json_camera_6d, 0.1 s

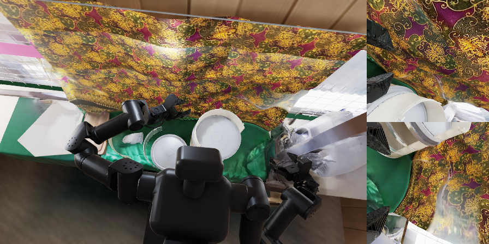R 498 167 1160, -22 -54 81, 97 -20 13, 95. L 20 -86 1189, 66 -24 71, 55 80 -24, 46. Camera 1500, 2 -34 -94
{"right": {"position": [0.498, 0.167, 1.160], "rotation": [-0.096, -0.819, -0.566, 0.970, -0.204, 0.130], "gripper": 0.095}, "left": {"position": [0.020, -0.086, 1.189], "rotation": [0.506, -0.550, -0.664, 0.551, 0.799, -0.242], "gripper": 0.046}}

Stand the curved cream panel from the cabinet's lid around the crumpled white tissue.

{"right": {"position": [0.498, 0.167, 1.160], "rotation": [-0.096, -0.819, -0.566, 0.970, -0.204, 0.130], "gripper": 0.095}, "left": {"position": [0.055, -0.082, 1.148], "rotation": [0.462, -0.565, -0.683, 0.567, 0.781, -0.263], "gripper": 0.045}}
